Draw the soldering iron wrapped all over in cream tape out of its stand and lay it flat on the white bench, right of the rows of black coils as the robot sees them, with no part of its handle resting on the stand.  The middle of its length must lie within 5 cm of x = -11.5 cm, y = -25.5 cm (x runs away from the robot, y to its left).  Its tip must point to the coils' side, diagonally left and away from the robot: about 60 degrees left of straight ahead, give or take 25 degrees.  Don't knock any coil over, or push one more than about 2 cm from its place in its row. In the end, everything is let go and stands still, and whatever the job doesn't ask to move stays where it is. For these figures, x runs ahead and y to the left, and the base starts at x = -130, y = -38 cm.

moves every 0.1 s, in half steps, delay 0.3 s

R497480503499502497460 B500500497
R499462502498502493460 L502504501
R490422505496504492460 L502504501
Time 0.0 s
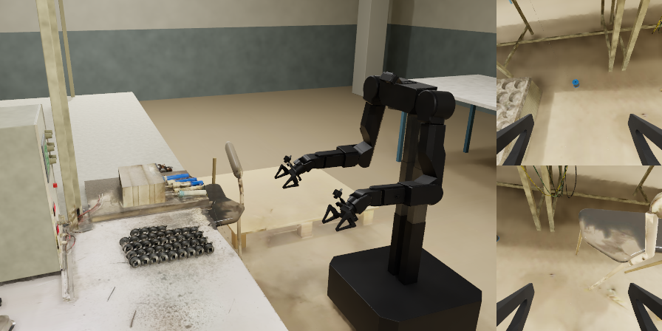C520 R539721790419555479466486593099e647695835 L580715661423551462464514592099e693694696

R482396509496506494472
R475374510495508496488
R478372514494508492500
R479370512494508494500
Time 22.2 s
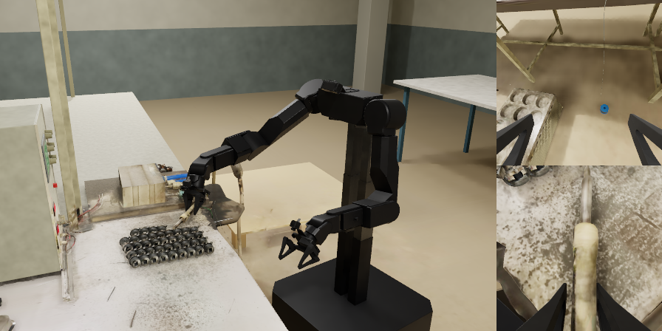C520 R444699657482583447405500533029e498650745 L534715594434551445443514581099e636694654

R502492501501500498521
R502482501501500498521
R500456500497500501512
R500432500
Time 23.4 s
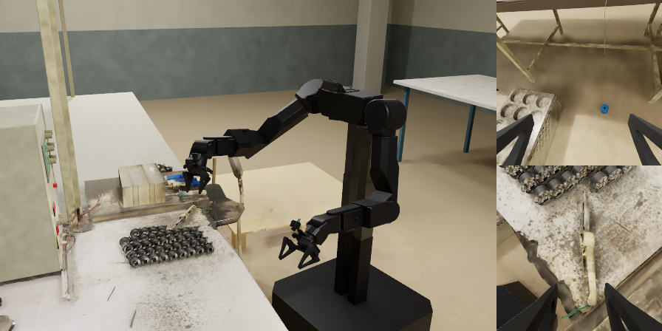C520 R448678661482583447405500532049e497650752 L535715594434551445443514581099e636694654

R496506514
R496506514
R497506512
R496504509
hold
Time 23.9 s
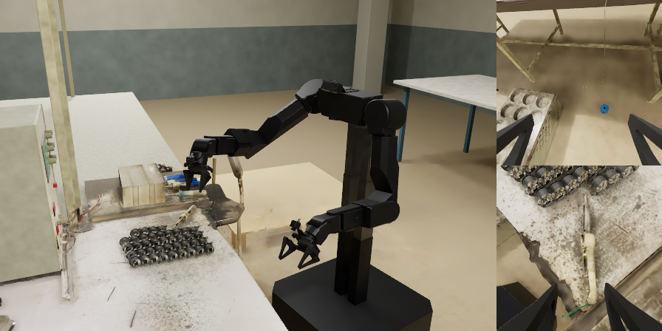C520 R448677662482582446405500531049e497651753 L535715594434551445443514581099e636694654

hold
hold
hold
hold
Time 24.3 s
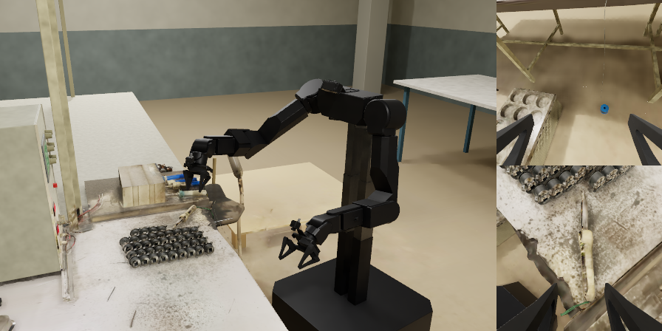C520 R447678663482583447405500532049e497651754 L535715594434551445443514581099e636694654

hold
hold
hold
hold
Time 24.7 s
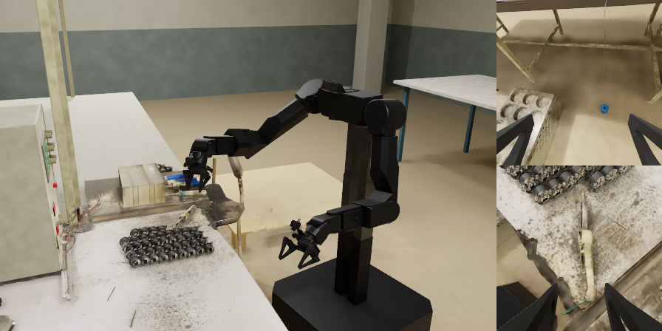C520 R447678663482583446405500532049e497651754 L535715594434551445443514581099e636694654

hold
hold
hold
hold
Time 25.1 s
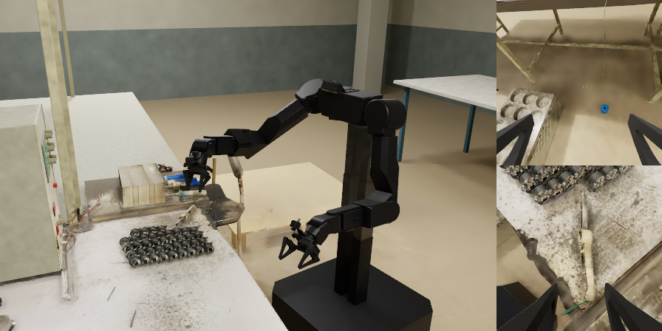C520 R447678663482583447405500532049e497651754 L535715594434551445443514581099e636694654

done
